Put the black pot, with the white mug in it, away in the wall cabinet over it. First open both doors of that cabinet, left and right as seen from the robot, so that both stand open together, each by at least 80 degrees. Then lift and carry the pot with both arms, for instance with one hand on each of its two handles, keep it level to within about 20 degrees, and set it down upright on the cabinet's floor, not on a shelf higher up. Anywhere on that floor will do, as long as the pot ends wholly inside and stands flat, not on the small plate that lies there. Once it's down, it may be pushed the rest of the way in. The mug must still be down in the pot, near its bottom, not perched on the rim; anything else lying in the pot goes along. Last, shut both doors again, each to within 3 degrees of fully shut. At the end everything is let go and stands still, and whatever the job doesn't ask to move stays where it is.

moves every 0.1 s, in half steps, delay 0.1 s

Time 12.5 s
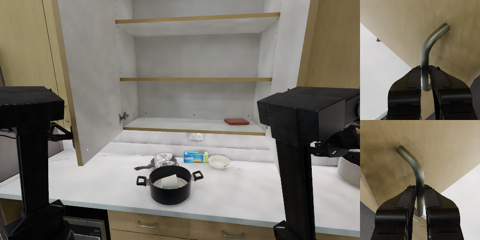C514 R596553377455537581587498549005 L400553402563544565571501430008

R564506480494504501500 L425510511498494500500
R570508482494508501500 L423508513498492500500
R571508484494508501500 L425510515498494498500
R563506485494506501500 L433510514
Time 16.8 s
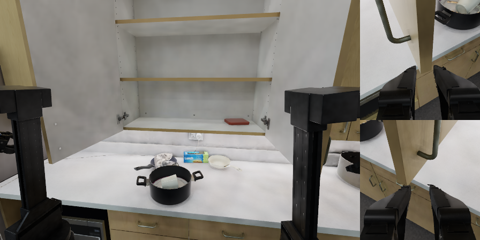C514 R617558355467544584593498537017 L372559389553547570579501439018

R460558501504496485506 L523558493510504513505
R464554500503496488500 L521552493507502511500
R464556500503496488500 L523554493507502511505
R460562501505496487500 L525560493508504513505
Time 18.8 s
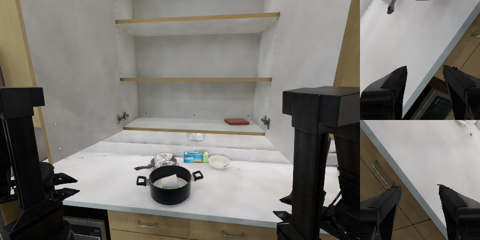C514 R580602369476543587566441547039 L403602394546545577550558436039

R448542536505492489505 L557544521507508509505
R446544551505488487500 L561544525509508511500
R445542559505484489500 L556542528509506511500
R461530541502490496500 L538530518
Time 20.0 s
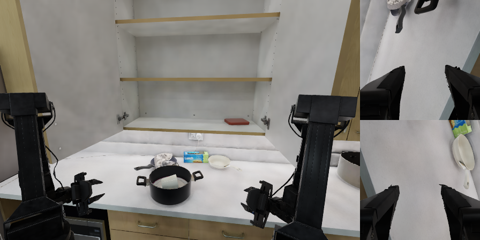C514 R564616398466538586536421549043 L419615410540538583531580449043

R473518562509484491500 L525520523507502507500
R465522575511480489500 L534522528509504509500
R470516554507484493500 L528518519507504505500
R472516554507484493500 L526518519507502505500
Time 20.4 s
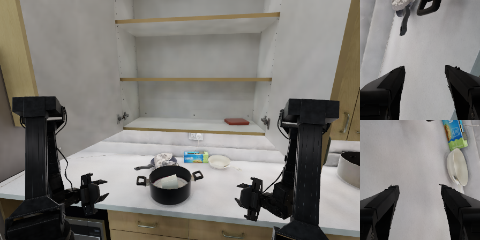C514 R561619409461535585527416547043 L422618414537536586526585453043

R473518564511484491500 L527520523507502507500
R465522575513480488500 L536522528509504509500
R470516552507484491500 L528516519507504505500
R470516554507484491500 L524516519507502507500
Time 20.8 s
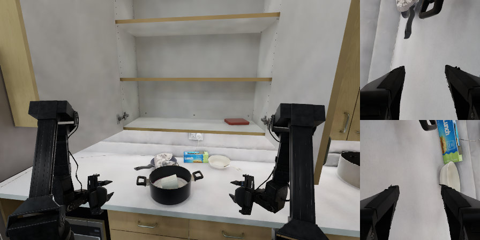C514 R558622420456533584517412544043 L425620419535533588520589459043

R469518564511484491500 L525520523509500509500
R465520575513480488500 L534522528509502511500
R470512552509484493500 L530518519507504507500
R470512554511484491500 L526518519507502507500
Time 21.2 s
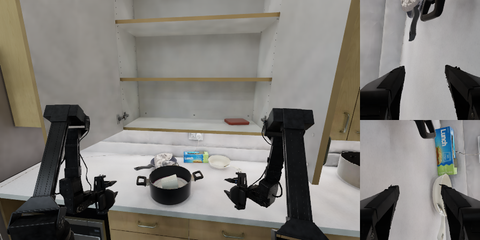C514 R555625430451531582508408539043 L428623424532530590514592464043

R469516564513484490500 L527520523507502509500
R463518575515480488500 L534522528509502511500
R466512552509484493500 L528516519507504507500
R468512552513486490500 L529516521507504509500
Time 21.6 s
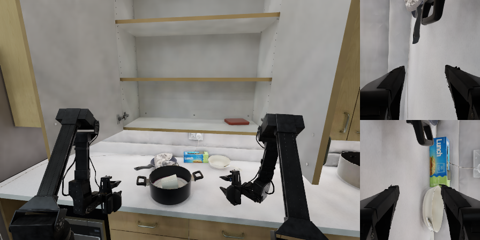C514 R551628441447528580500406533043 L431626429529527592507595470043

R466512556517486490500 L527520525509504511500
R464512557517486490500 L529520527509504511500
R467508544513488492500 L528516519507504507500
R470506536513490494500 L522514518507504507500
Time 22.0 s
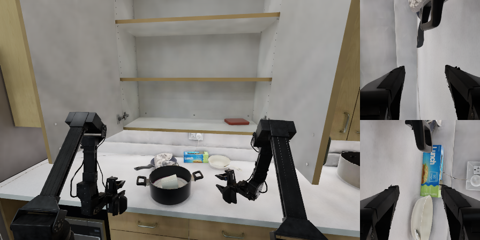C514 R548632450443525579492403525043 L433629434527524593500597475043

R473504529513492494500 L522514516509506507500
R473502525511492495500 L520512516509506507500
R475500523512494497500 L520510512507506505500
R474498521510494497500 L519510510504506504500
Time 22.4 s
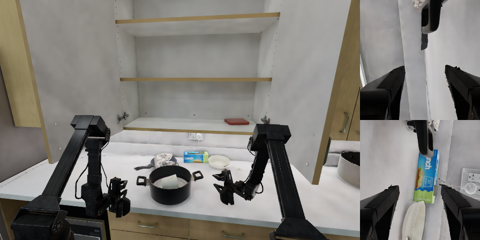C514 R546634454442522578487402518043 L434631437526520594493598481043

R478496519510494499500 L519508508504506502500
R476496517510494497500 L519508508504506504500
R478496517510496497500 L519508508504506504500
R478494515510496497500 L519506508504506504500
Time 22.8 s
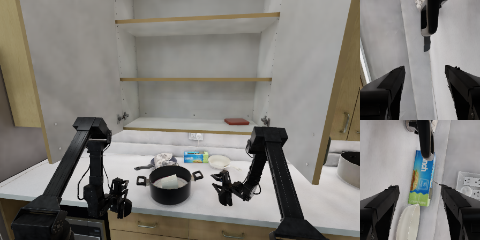C514 R544635456441520578484402513043 L435632439526518595489598484043

R479492511506496499500 L519506504
R483492506 L518504498
R487488508 L516502496
R487490506 L516502496
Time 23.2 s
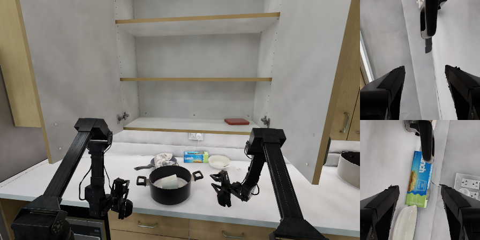C514 R543636457441519578483402511043 L436632440526517595487598486043

R487488506 L516502496
R486490504 L514502496
R488490503 L514502496
R490492503 L510500497
R494494503
R498496502
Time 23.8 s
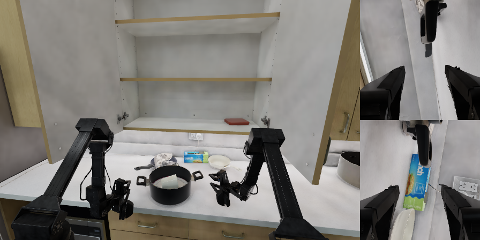C514 R542635458440518578483402510043 L437633440528517595487598486043

hold
R502496502
hold
R500496502
R500496502
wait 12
R491502509506500501500 L505506511504500502500
R482504518508500501500 L511510523508500501500
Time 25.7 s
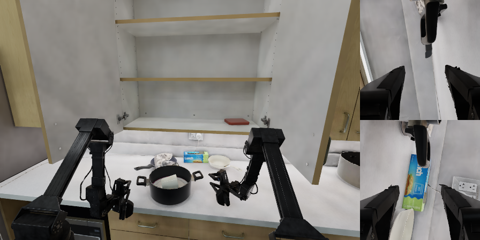C514 R542634458440518578484402509043 L438632440528517595488598486043

R464512533514498502500 L522518546515500504500
R449526542514496500500 L526522565519500506500
R445530549512498501495 L527520571515502506495
R448526552508500501495 L523516574511500505495
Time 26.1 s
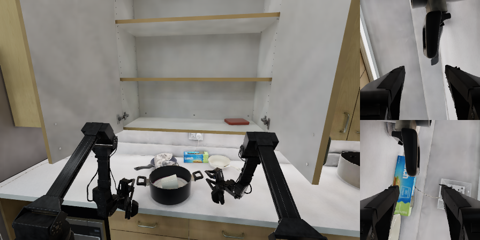C514 R536633465439510579484401500043 L441635448528509595487599494042

R459526543504500500493 L517512562506500503493
R468524534502500500495 L514508551504500504495
R482520522498500500495 L510506535502500504495
R488520514 L505506526
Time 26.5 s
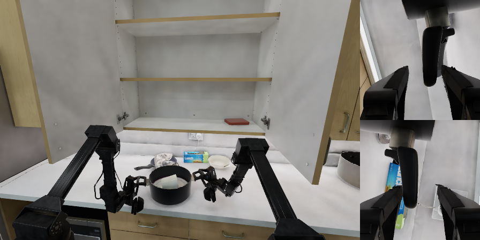C514 R529635473438506579484401496034 L444636458529506596486599498034

R495520505498500500466 L504504516500498502466
R496520498498500500467 L501502510500498502467
R496516496498500500481 L501502506502500502481
R494504499500500500491 L503496508504500502488
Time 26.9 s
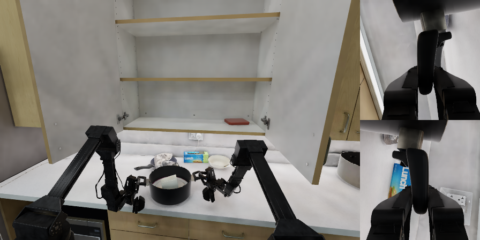C514 R528637474439508579484401497010 L445637460528508596485599496012

R494504499500500500491 L503494506502500502488
R494504501500500500491 L503494508504500502488
R494492501 L503482506
R496480500 L503470506
R496452498 L504444504
